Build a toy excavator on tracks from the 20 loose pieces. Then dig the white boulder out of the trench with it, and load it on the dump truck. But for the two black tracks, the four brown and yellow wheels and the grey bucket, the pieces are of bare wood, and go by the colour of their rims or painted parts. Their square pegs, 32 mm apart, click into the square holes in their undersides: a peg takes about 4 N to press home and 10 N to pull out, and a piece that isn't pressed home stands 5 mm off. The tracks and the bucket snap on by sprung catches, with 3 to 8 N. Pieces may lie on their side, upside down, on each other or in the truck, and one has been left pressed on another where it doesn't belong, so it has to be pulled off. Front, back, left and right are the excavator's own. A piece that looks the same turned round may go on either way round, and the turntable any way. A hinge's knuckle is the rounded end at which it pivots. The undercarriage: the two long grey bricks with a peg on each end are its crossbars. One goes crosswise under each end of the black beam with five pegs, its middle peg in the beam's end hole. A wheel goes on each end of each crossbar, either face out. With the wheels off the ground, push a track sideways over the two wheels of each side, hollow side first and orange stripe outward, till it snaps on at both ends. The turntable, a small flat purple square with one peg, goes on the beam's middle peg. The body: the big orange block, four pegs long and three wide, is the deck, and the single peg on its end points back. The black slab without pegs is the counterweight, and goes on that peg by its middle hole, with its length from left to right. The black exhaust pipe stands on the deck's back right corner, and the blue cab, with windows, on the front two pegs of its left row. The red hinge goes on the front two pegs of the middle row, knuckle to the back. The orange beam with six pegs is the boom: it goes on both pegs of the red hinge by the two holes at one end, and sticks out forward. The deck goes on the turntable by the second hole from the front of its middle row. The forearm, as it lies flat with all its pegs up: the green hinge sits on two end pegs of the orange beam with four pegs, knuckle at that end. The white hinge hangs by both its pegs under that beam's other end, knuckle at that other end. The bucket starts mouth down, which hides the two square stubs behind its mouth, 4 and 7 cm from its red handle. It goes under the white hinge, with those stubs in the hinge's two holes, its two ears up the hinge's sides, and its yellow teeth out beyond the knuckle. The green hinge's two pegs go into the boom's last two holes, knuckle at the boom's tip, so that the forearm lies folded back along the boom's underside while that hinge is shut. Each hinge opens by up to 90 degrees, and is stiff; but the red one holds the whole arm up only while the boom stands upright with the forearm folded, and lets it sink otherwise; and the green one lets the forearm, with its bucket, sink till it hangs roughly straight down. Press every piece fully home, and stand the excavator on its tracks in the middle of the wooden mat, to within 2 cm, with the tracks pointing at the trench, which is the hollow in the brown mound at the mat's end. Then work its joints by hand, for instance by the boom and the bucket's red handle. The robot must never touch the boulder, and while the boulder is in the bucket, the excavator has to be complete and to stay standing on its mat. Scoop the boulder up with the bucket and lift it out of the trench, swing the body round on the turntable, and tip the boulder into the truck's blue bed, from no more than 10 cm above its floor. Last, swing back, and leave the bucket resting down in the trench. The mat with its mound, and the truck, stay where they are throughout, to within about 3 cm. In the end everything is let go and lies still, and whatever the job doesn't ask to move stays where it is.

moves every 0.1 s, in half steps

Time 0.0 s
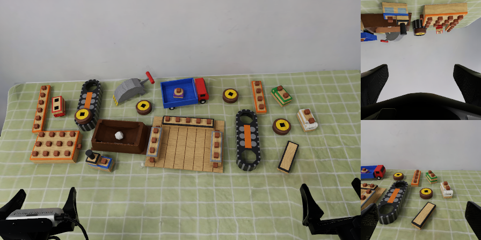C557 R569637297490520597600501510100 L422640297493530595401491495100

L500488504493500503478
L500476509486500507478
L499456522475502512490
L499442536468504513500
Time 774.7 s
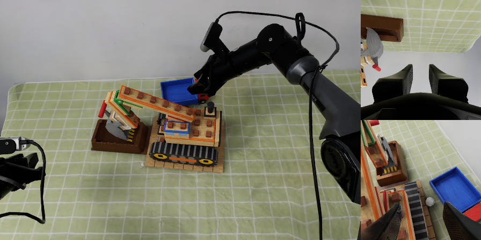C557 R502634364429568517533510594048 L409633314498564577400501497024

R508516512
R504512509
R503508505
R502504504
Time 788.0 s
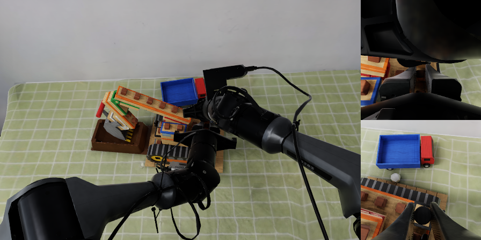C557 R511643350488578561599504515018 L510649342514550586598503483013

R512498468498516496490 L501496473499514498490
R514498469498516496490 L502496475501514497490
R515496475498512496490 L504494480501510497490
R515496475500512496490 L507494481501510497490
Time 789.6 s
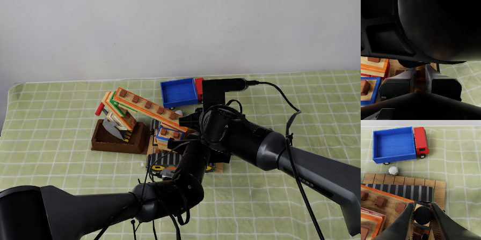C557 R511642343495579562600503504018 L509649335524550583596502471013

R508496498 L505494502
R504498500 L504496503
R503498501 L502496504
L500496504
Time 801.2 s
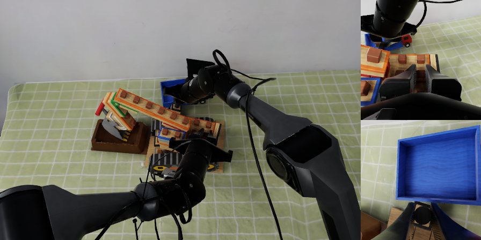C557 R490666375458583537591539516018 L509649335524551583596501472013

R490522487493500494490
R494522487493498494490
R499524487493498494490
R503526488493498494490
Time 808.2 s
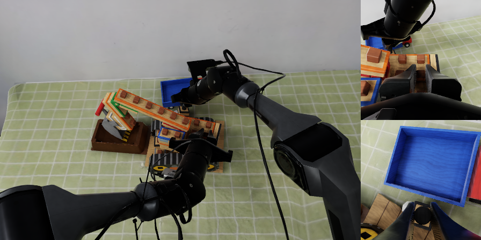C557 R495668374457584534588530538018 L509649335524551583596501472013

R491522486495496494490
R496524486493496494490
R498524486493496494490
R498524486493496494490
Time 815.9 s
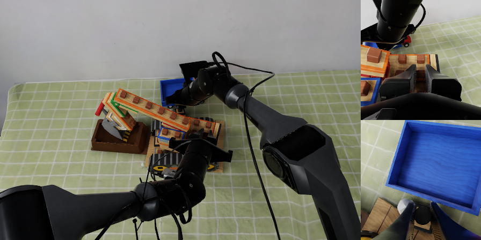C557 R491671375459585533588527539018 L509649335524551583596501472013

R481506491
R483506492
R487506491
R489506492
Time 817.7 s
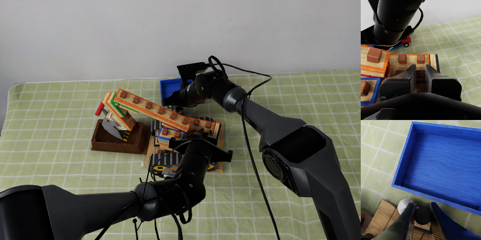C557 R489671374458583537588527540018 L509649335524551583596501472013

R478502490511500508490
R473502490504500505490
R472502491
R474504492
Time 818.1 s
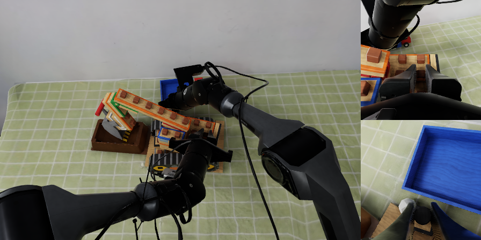C557 R486671374456580540587527541018 L509649335524551583596501472013

R478504495
R474504497
R478504495
R481504491
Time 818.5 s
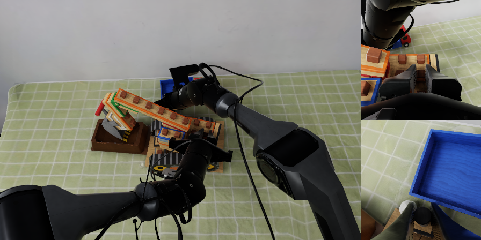C557 R483671375455580541587527541018 L509649335524551583596501472013

R481504493
R486502493
R484502494
R484504494
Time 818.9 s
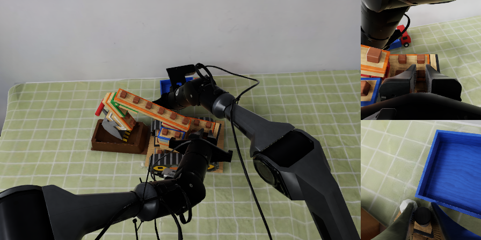C557 R481671375455580541587528541018 L509649335524551583596501472013

R487504495
R491504495
R495504494
R497504495
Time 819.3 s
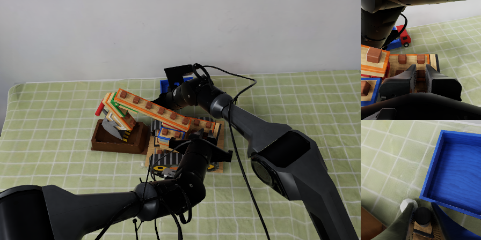C557 R479671374455580540587528541018 L509649335524551583596501472013

R497504495
R497504495
R497504495
R497504495
R497504495
R502500495
R506498495
R509496496
R513494499
R513494500
R512494503
R511494506
R512494507
R512494507
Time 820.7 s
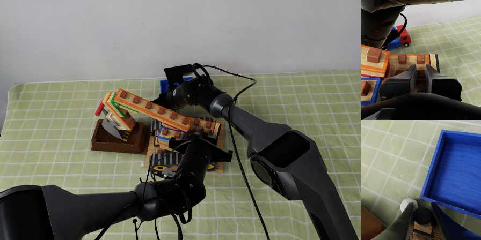C557 R479671374455580540587528541018 L509649335524551583596501472013

R512494507
R512494507
R511494506
R510494507
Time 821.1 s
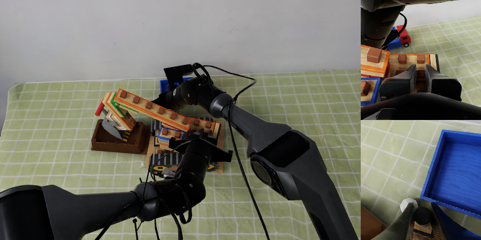C557 R479671374455580540587528542018 L509649335524551583596501472013

R509494505
R509496505
R507496506
R506496504
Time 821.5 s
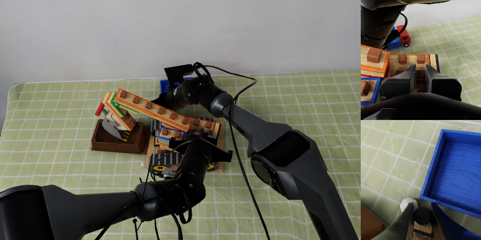C557 R479671374455580539586529541018 L509649335524551583596501472013

R506496504
R506496504
R504496505
R504496503
R504496503
R504496503
R504496503
R504494505
R505494506
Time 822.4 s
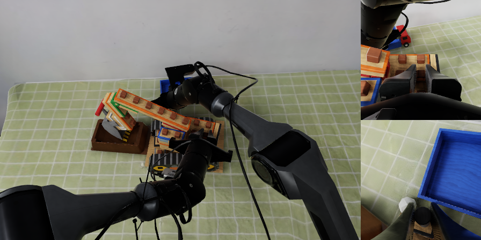C557 R480671374455581539587529541018 L509649335524551583596501472013

R508494507
R507492510
R503494512
R502494514
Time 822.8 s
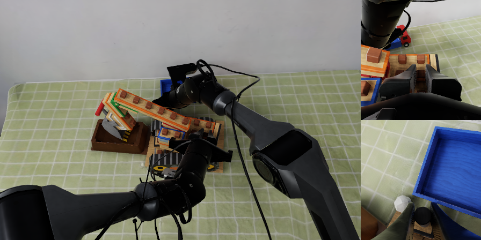C557 R482671375456582537587528541018 L509649335524551583596501472013

R497494512
R494494511
R493494510
R492494511504500505490
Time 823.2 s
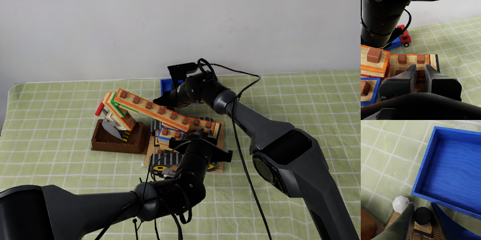C557 R482671375456582537587528541018 L509649335524551583596501472013

R492494511504500505490
R493494510504500505490
R493494508
R492496506
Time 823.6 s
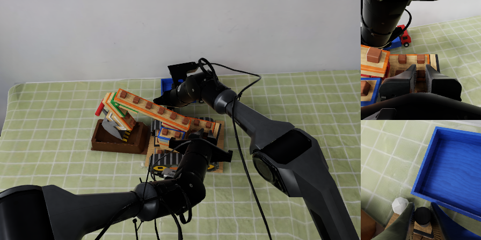C557 R482671376456582537587528542018 L509649335524551583596501472013

R494494505
R495496503
R494496501
R496496500
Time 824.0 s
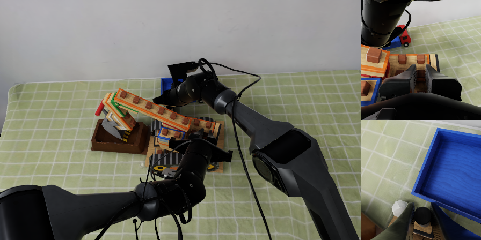C557 R482671377455581539587528542018 L509649335524551583596501472013

R496498497
R496498497
R496498497
R496498497
R496498497
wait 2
R498498496504502503490
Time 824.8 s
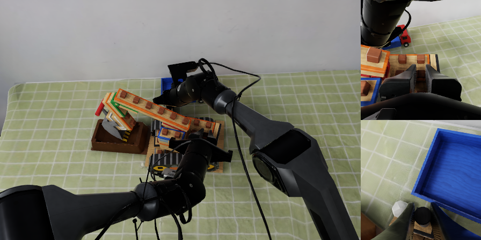C557 R482671377455580539586528541018 L509649335524551583596501472013

R497498495508506507490
R497498493509508509490
R497496493510508511490
R496496491510506511490
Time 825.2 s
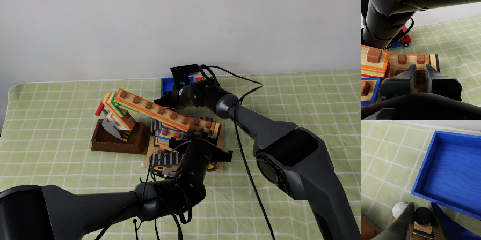C557 R482671376453576545587530539018 L509649335524551583596501472013

R493496490511506510490
R487496491508502507490
R481498491
R479498492501496502490
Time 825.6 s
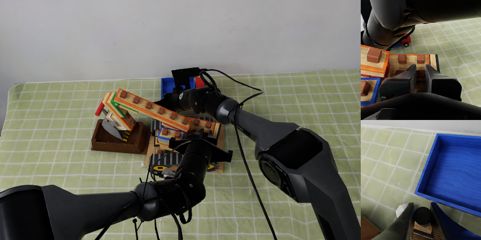C557 R481670376451572549586532539018 L509649335524551583596501472013

R480498494500494500490
R479498499
R479498499498494501490
R479500497497490499490
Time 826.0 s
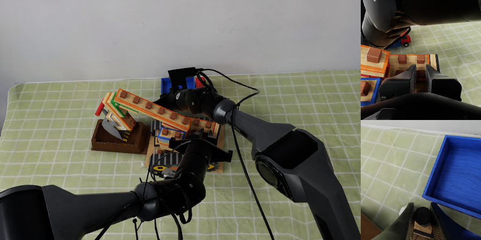C557 R478670376450571549585532541018 L509649335524551583596501472013

R478500495497486499490
R482500495497486499490
R482500495497486499490
R482500495497484499490
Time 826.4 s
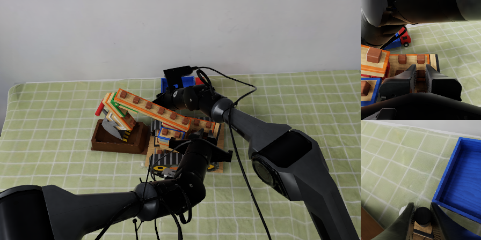C557 R475670376446571545582532547018 L509649335524551583596501472013

R486500493497486499490
R490500493497490499490
R496500495496496500490
R498500496
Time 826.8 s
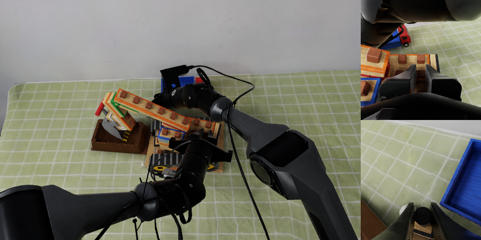C557 R473670376444571543580532551018 L509649335524551583596501472013

R500500496
R500500496
hold
hold
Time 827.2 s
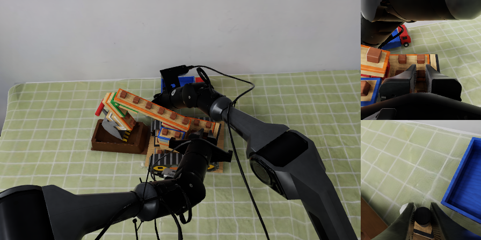C557 R473670375444572542580532551018 L509649335524551583596501472013

hold
hold
hold
R496502502500496500490
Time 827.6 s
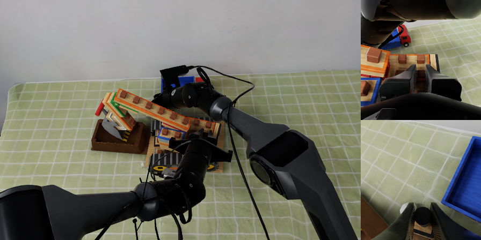C557 R473670375444572541580533551018 L509649335524551583596501472013

R492502502500492500490
R489502501501488497490
R488502499501486497490
R488502497501488497490
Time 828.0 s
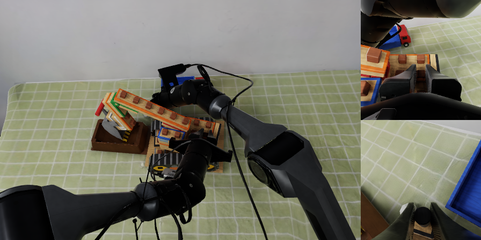C557 R472670376442572538577533554018 L509649335524551583596501472013

R488504497502490499490
R488502497502492499490
R485502496502492499490
R495502498502494499490
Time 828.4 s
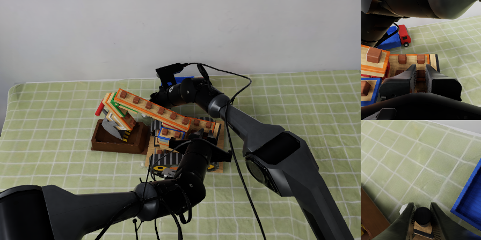C557 R470670376441572536575533557018 L509649335524551583596501472013

R504500498
R506500499
R512500501
R516498501
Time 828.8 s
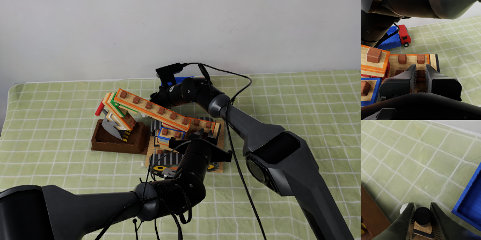C557 R470670375440572535574534558018 L509649335524551583596501472013

R518498500
R514498502
R510498502
R508498503
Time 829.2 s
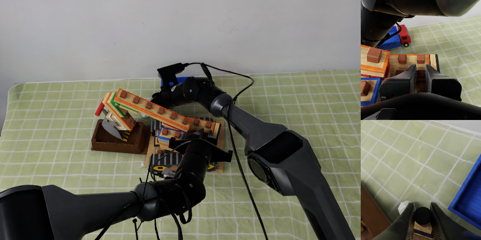C557 R471670375440572535574534558018 L509649335524551583596501472013

R508498503
R508498503
R508498503
R505498502
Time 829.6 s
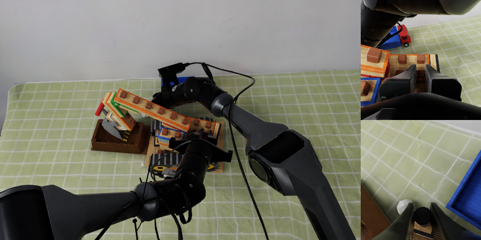C557 R472670375440572535574533559018 L509649335524551583596501472013

R502498504
hold
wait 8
R502480499
R505464497
